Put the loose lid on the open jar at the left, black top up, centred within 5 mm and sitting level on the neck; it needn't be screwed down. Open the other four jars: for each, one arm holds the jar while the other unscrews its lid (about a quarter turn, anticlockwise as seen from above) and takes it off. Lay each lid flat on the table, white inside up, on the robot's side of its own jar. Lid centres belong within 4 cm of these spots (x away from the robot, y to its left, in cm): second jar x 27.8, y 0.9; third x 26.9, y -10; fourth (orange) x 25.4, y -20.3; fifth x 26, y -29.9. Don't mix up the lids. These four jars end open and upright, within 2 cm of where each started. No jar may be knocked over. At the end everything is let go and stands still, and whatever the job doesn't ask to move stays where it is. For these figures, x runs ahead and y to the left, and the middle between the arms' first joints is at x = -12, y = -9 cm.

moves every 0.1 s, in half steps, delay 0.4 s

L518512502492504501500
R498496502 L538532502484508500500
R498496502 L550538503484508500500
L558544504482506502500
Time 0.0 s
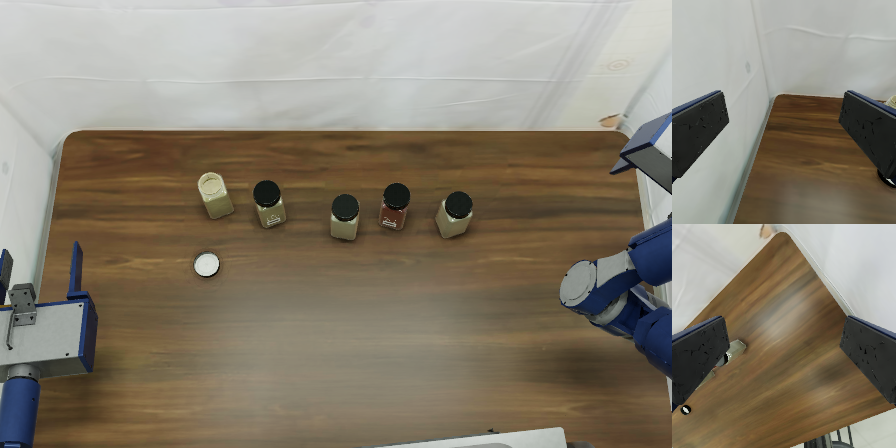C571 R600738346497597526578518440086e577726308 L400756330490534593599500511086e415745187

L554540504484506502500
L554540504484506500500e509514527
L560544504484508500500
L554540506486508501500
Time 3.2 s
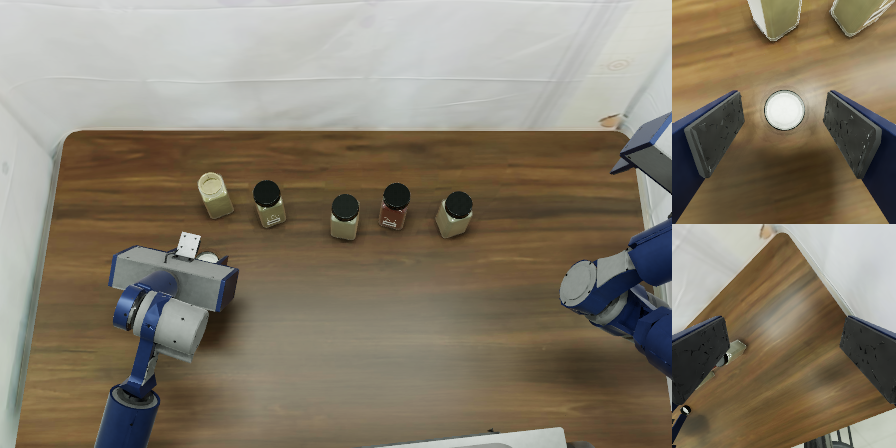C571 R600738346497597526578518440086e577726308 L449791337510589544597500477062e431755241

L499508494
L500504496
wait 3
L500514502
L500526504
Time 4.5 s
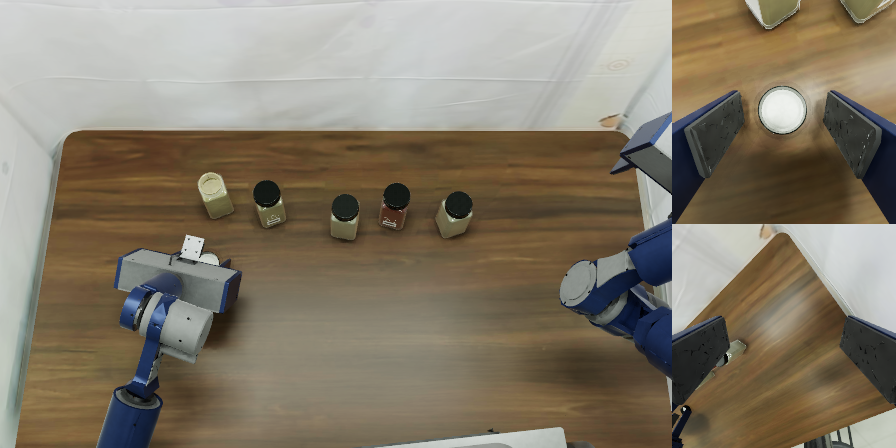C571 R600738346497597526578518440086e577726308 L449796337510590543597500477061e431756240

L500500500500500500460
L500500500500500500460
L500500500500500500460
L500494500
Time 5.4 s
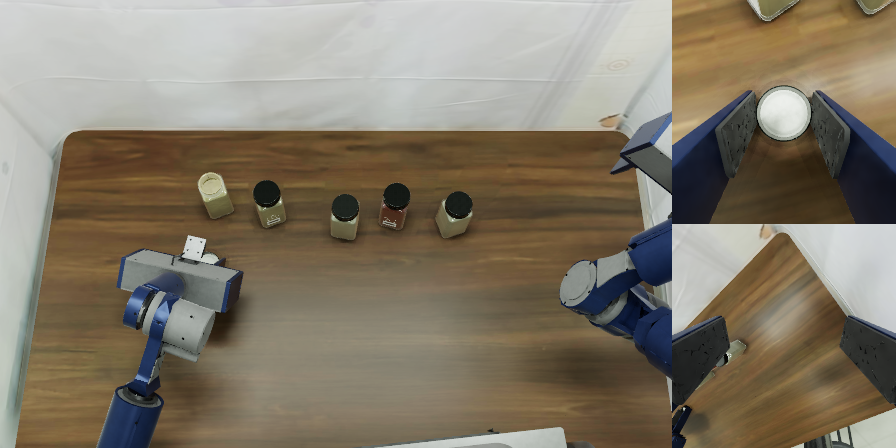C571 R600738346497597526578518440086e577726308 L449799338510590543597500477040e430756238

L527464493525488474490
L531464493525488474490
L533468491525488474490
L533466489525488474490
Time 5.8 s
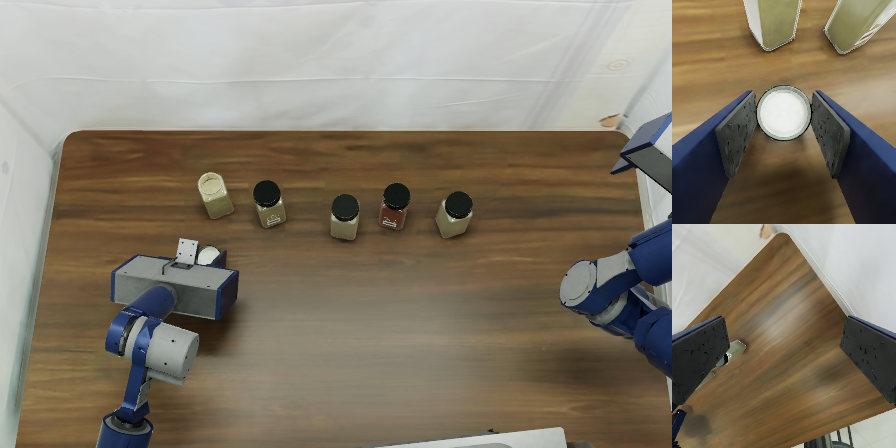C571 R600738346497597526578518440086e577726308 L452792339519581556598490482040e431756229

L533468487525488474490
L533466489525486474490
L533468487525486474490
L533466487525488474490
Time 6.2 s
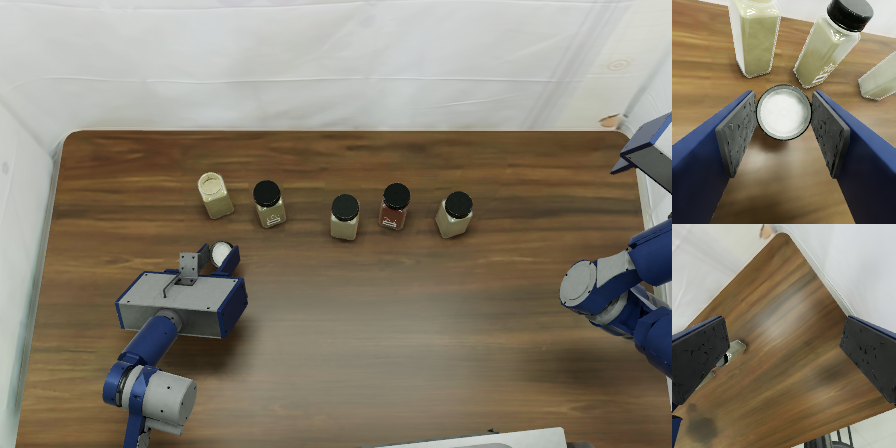C571 R600738346497597526578518440086e577726308 L458784338527564572596474487040e434754212

L530468487525488474490
L527468489525488474490
L523472490525488474490
L517476492525488474490
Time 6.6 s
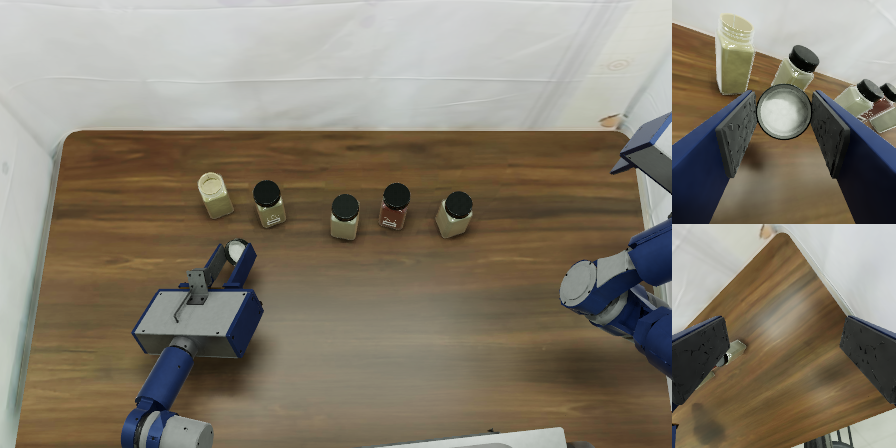C571 R600738346497597526578518440086e577726308 L465776336529542586590458490040e440747198

L513478493527486475490
L511482495525488474490
L507484495525488472490
L504486496527486475490
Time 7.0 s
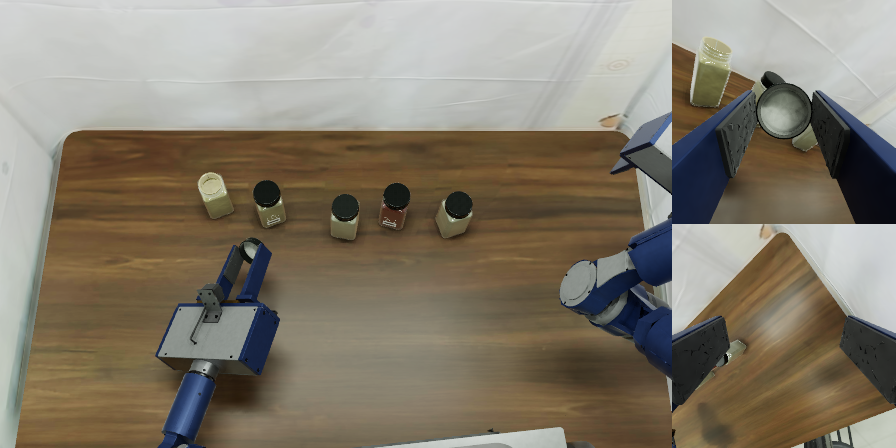C571 R600738346497597526578518440086e577726308 L470769334527519594582444488040e444742190

L502488498527486475490
L504492498525488474490
L500486500525488476490
L500486500522490480490
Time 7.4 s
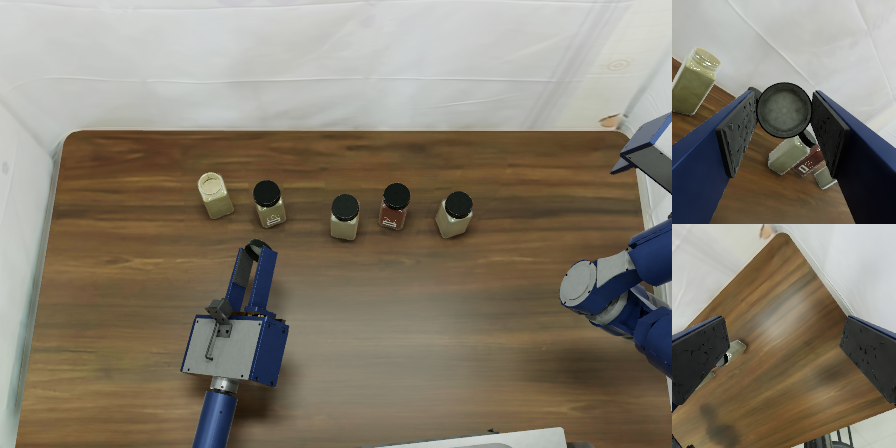C571 R600738346497597526578518440086e577726308 L473765332520495598571431483040e445742190

L500490502511494489490
L500496502
hold
hold
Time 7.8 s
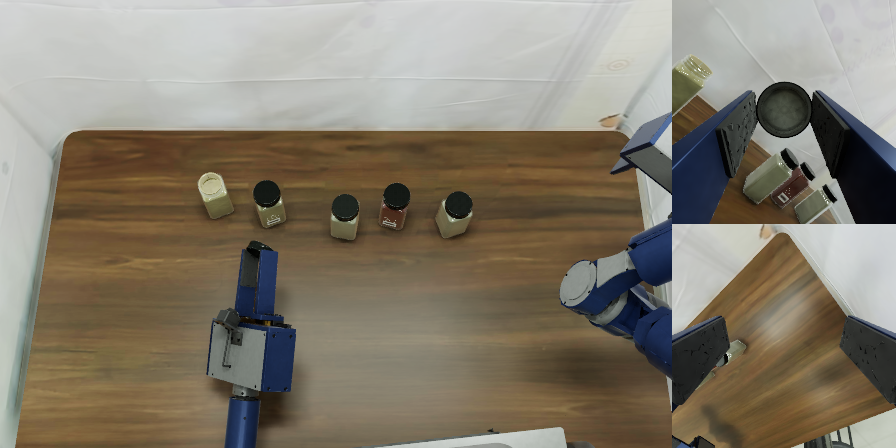C571 R600738346497597526578518440086e577726308 L473763332509477597560424476040e446745197

hold
R496502504e498500498
R487506513500494500500e496502498
R475512526498486502500e492500497
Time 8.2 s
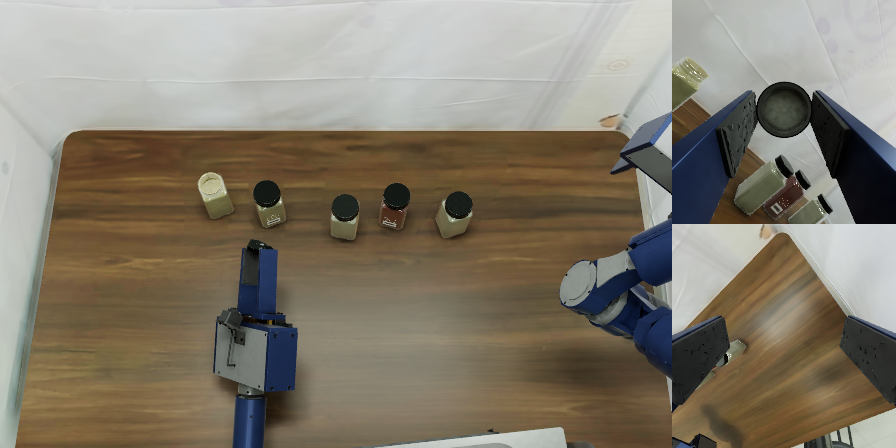C571 R600738346497597526578518440086e577726307 L473762332506472596557422474040e447746200

R458518538498480504500e488498495
R439524548497474508500e485500492
R418530554497470510500e483500492
R398534552497470514500e481500490
R374538547496468520500e479500488
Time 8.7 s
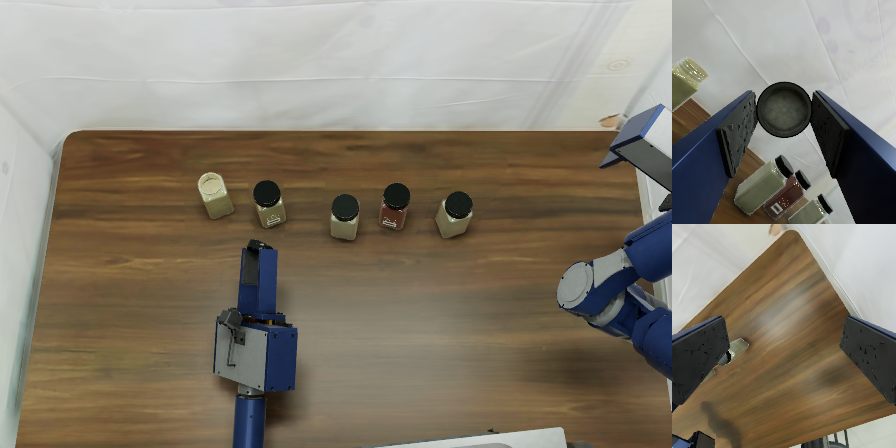C571 R597739349495597525581518444086e576726307 L473762332506472596557422474040e447746200

R351540537494468523500e477500488
R337542519491468527500e477500486
R321540500489470531500e475500485
R315536481482474534500e475498485
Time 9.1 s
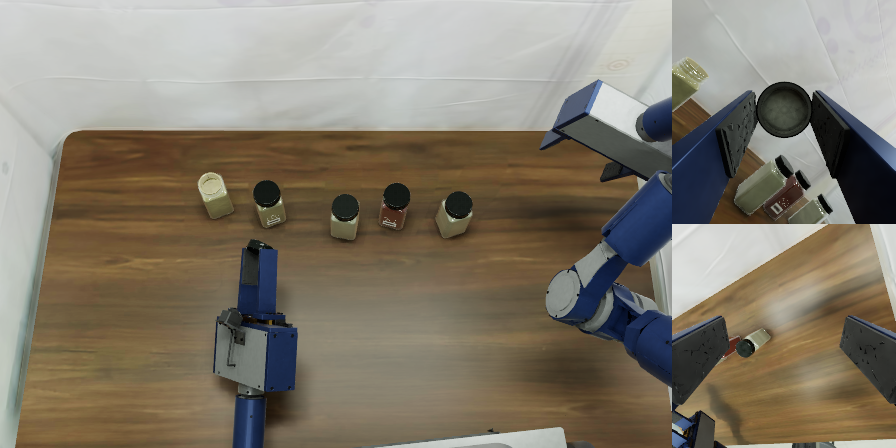C571 R577746361481596520590526464086e572726305 L473762332506472596557422474040e447746200

R317530461478478536500e477498486
R325522446476482534500e479498486
R336514433473486531500e479498486
R355508427471488529500e481496488
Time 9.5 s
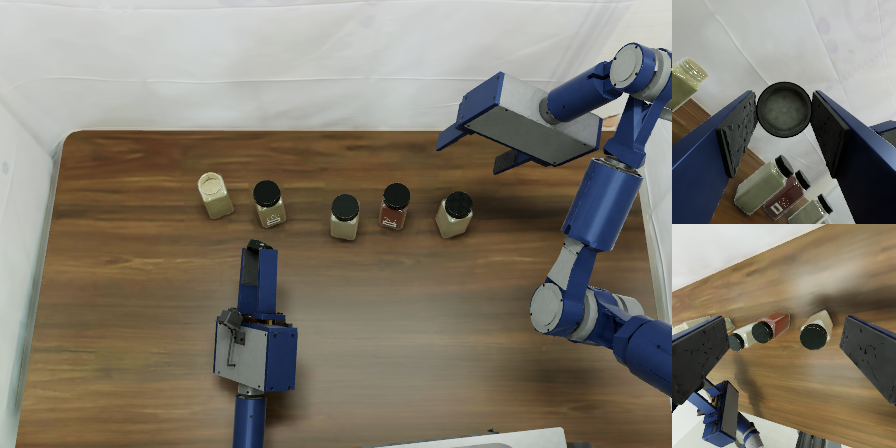C571 R541755364457590506588543481087e567726302 L473762332506472596557422474040e447746200

R375502427471492525500e483496490
R400498435472496519500e487496493
R421496446476496514500e488496495
R444498458483498510500e492498495
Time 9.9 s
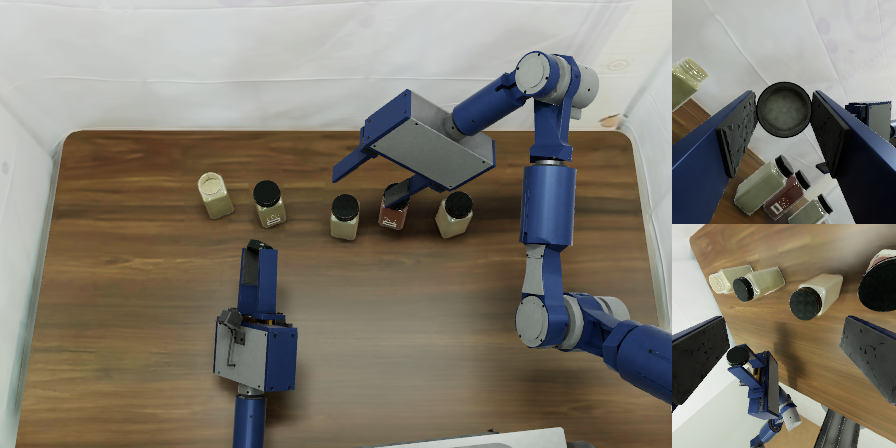C571 R505759352437576484578560481087e563725299 L473762332506472596557422474040e447746200

R468498477489500507500e496500496
R489500491e498498500
hold
hold
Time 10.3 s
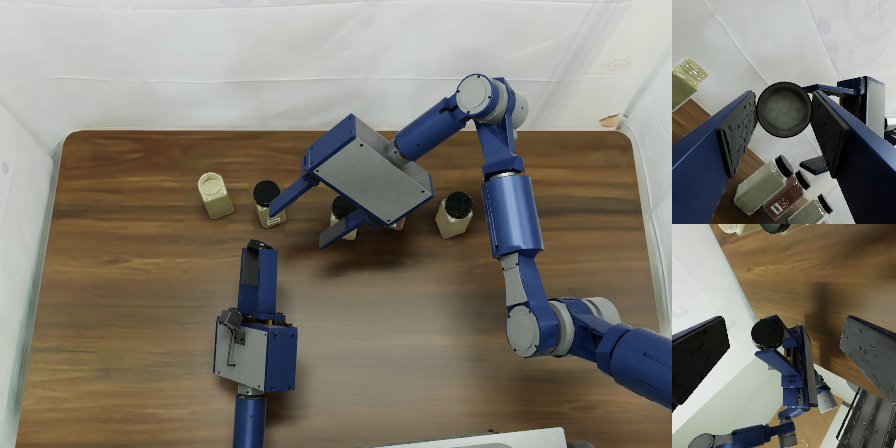C571 R484759339429562468570565472087e560725297 L473762332506472596557422474040e447746200

hold
hold
R488502499500500500475
R478506496500500500475
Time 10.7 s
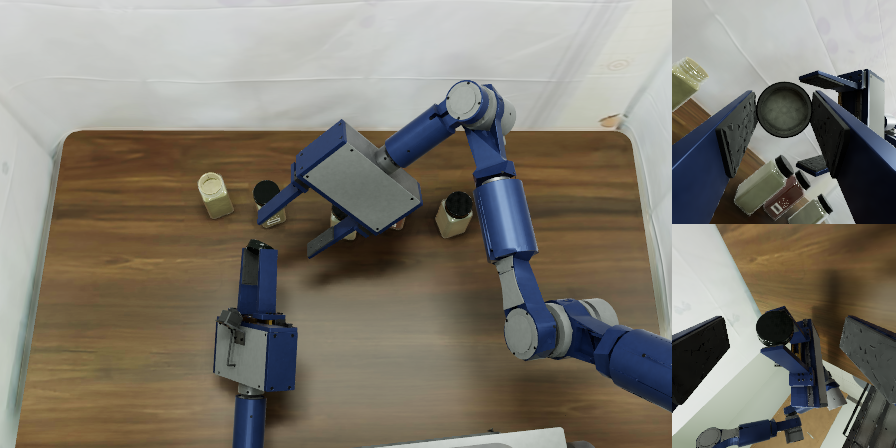C571 R482759337427560466569566469087e560725297 L473762332506472596557422474040e447746200

R475508493500498500491
R474508495
R477508494
R479512492
R485512492
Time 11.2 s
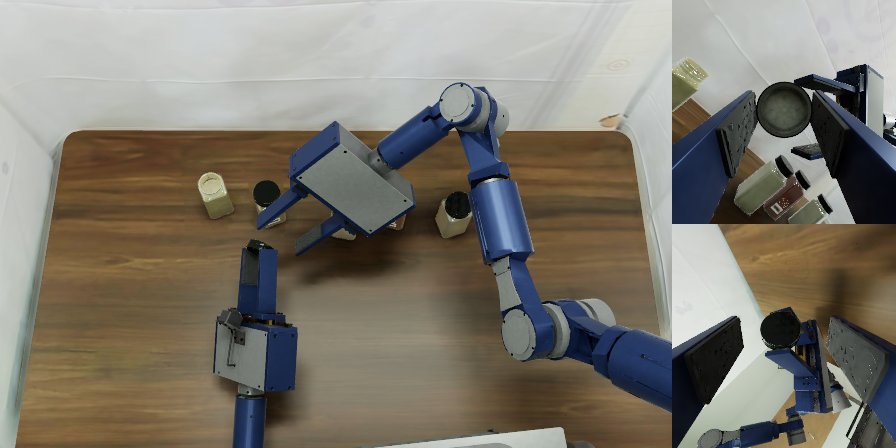C571 R479760336427559466568566469064e559725296 L473762332506472596557422474040e447746200

R488510495
R494506497500500500460
R498502498500500500460
R500500500500500500460
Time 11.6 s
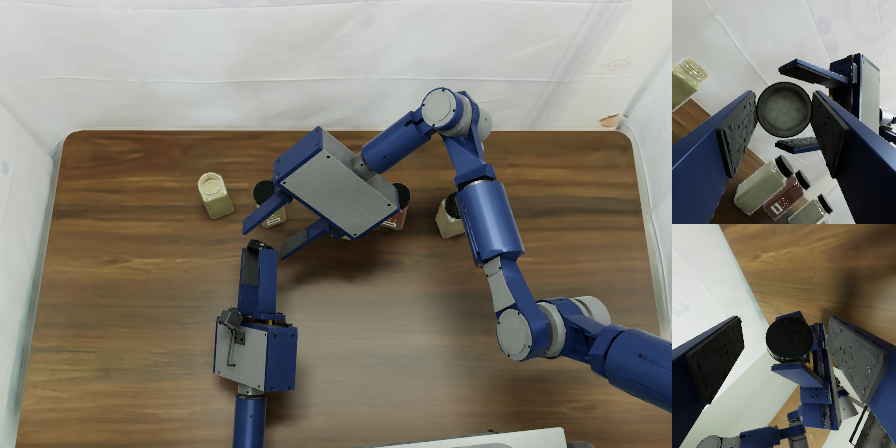C571 R474761335427559466568566469063e557723296 L473762332506472596557422474040e447746200

R500500500500500500460
R500500500500500500460
R500500500500500500460
L500500500500500500522
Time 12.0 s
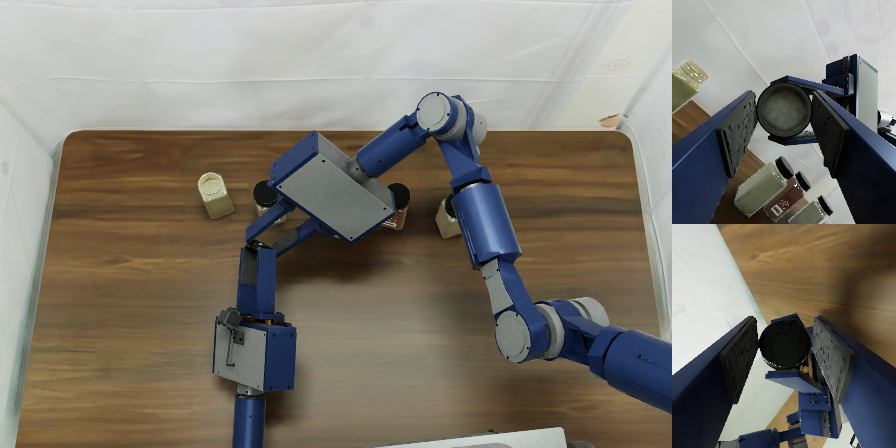C571 R473763335427560466569566469040e557723296 L473762332505471596557422474040e447746200

L500500500500500500522
R499504510512498497490 L501502492500500500515
R498506522523494496490 L500504484
R496508522524492497490 L492498481
R492508517522492498490 L488490481
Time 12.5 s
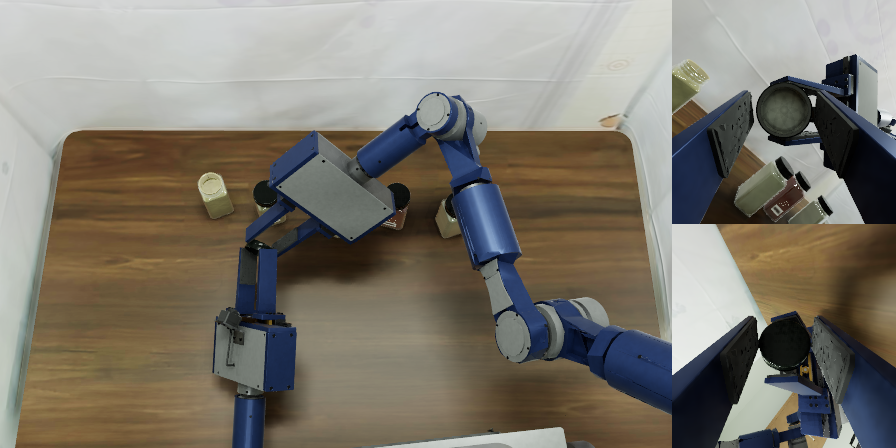C571 R473763335427560466569566469040e557723296 L473762332505471596557422474054e447746200

R493506511518494498490 L488488483
R493506511518494498490 L488486485
R491506511523494496490 L485484486
R493504509521494496490 L487486487
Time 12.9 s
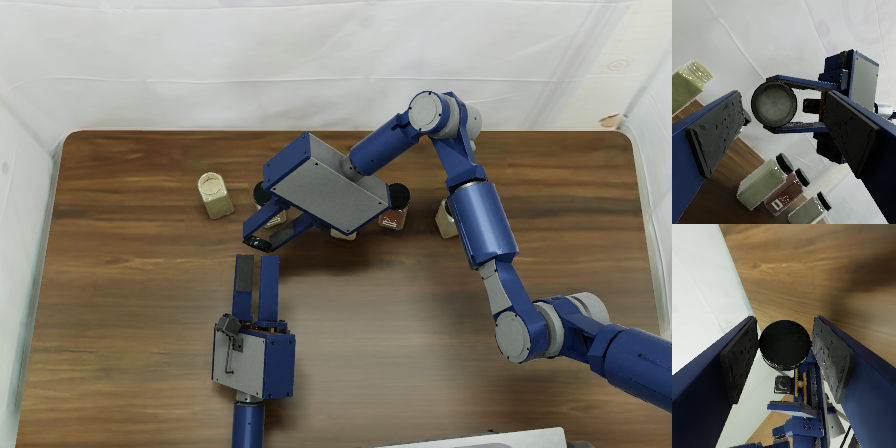C571 R472764338430565471571568482040e557723296 L472762329505472596557422474061e447745198

R493502509520494498490 L487484489
R493504511522494498490 L485482488
R493504509520494498490 L485484488
R493504507518494498490 L487484489
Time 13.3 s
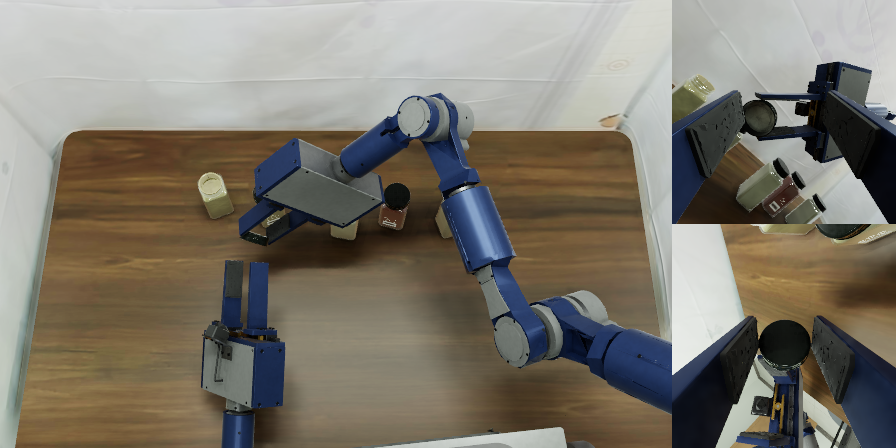C571 R470765340433571478573568496040e556723295 L469758326505471596557422474061e445744193

R495504508521494496490 L485482488
R495502508520494498490 L487484489
R495502508520494498490 L487484489
R495502508523494496490 L485482488
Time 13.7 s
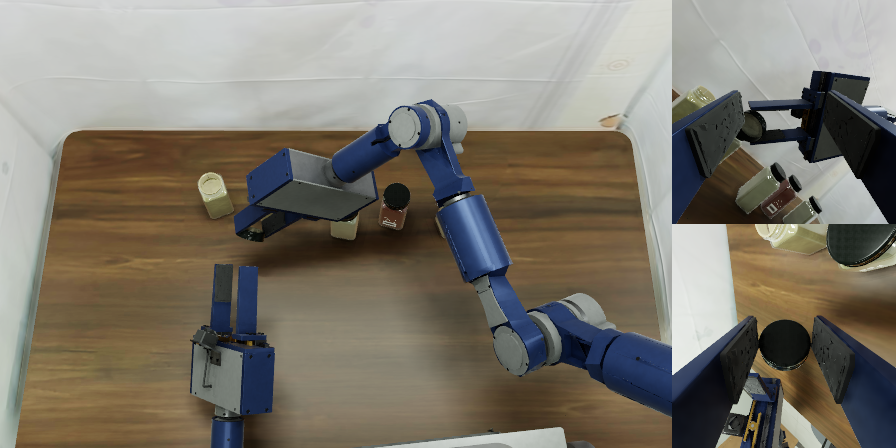C571 R469766342434574486574567509040e556725293 L466754324505471596557422474061e443742189

R497500508521494496490 L487484491
R497502508520492498490 L487484491
R497502508522492498490 L487484491
R497502506518494498490 L489486493
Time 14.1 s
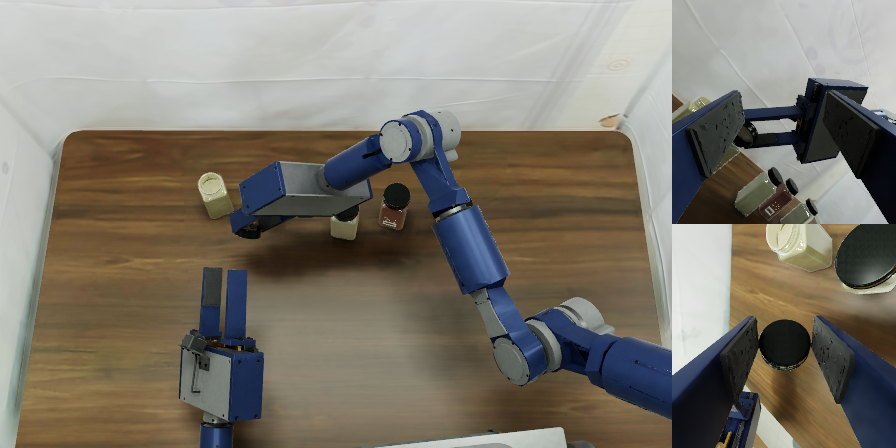C571 R467767344436577495574563523040e557727291 L463750322505471596557422474061e442740185

R497500506521494496490 L491488493
R499500506524494497490 L491488493
R500502504518494498490 L493490493
R500502504518494498490 L492490495500502502500
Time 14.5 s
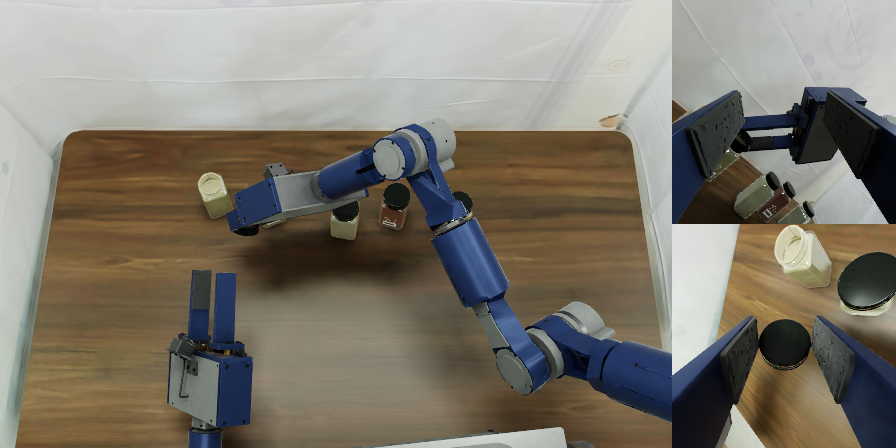C571 R466767345437578504574557536040e558729289 L460747320505471596557422474061e440738182

R499500506523494496490 L492490495
R500502504519494496490 L492492495
R500502504520494498490 L494494495
R499500506524494499490 L494494495
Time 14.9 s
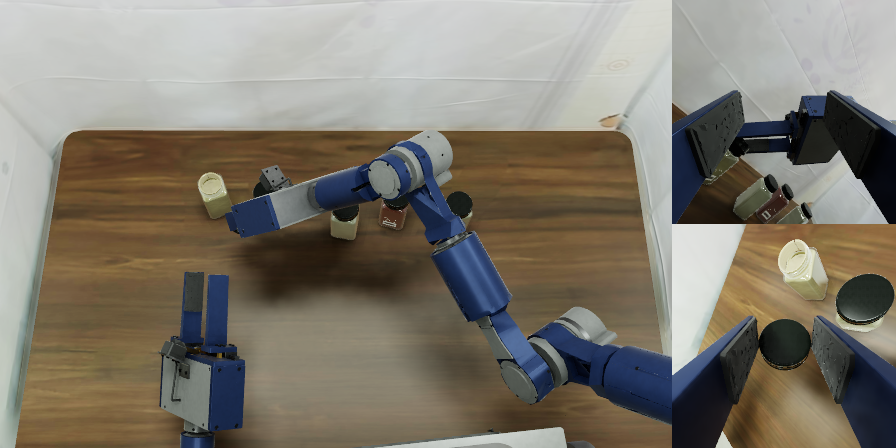C571 R466767346439578513573549548040e559732287 L458744318505471596558423474061e439737180

R500502504518494498490 L494494495
R500500504519494496490 L496494498
R500500504523494496490 L496494498
R500500504520494498490 L496496498
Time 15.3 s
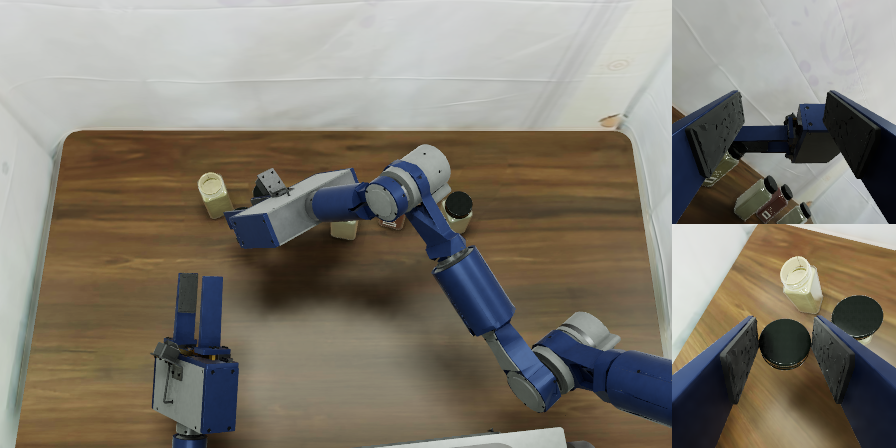C571 R466767347439576523571540558040e562734285 L456743318506471596558423474061e437736178

R502502504520492498490 L496496498
R502500504523492496490 L496496498
R502502504519494496490 L498498498
R500500504518494498490 L498496498
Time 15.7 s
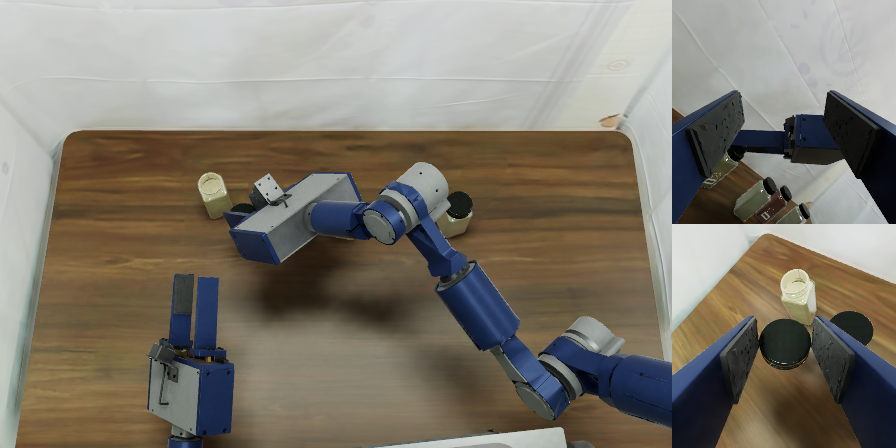C571 R465766348440573531569529566040e565737283 L455741317506471596558423474061e437736177

R500500504520494498490 L498496498
R500502502520494498490 L498498498
R502500504518494498490 L498498498
R502500504519496496490 L496496498
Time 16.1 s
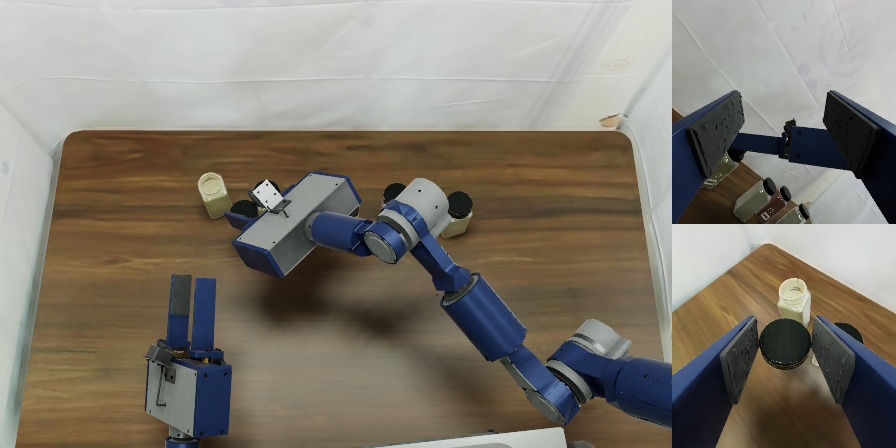C571 R465766349439569539566517573040e568740282 L455741317506471596558423474061e436735177

R500500504516496498490 L496496500
R500502502508498499490 L498498500
L498498498
R500500502 L498498498
